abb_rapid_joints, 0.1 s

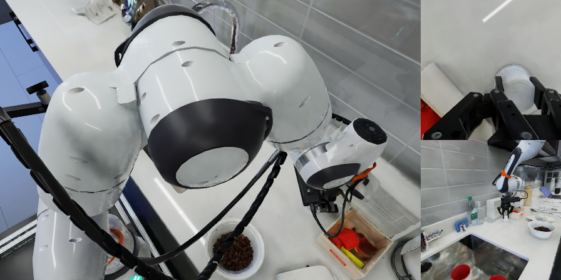R joints -23 27 3 -123 -3 149 17, 536 -196 36, 0 -1 -100, 57 82 -1, 35. Camera 90 -270 805, 34 47 -82, 81 -59 0
MoveAbsJ [-23.0,26.6,3.0,-122.5,-3.3,149.3,16.8], vmax, fine, tool0;
g_MoveTo 35.4;

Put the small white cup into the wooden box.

MoveAbsJ [-23.6,23.2,3.3,-124.2,-2.7,147.6,16.5], vmax, fine, tool0;
g_MoveTo 0.0;
